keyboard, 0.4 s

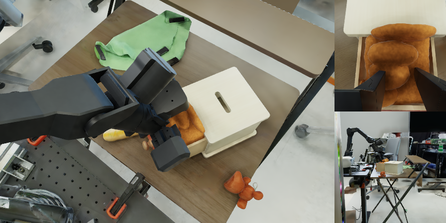R 6 491 213, 48 84 23, 43 0 -90, 32. Camera 610, 0 90 45, 100 0 0

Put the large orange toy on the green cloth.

> a5 r43 s3 k2 j4 x5
